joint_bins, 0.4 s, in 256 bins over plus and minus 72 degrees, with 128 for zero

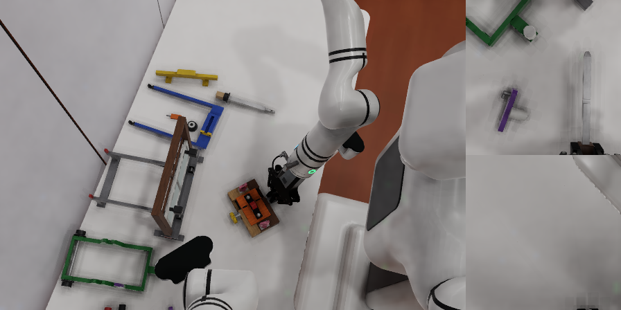R joints 61 102 4 105 -155 58 -101, 223 -30 16, 25 24 -94, -71 71 0, 6. L joints -78 -71 15 -98 -87 31 146, 255 226 38, -2 2 -100, -66 -75 0, 16. Camera 227 260 949, 11 -36 -93, -96 -29 0

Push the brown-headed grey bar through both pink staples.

128 128 128 128 128 128 128 0 127 122 123 108 161 138 86 0
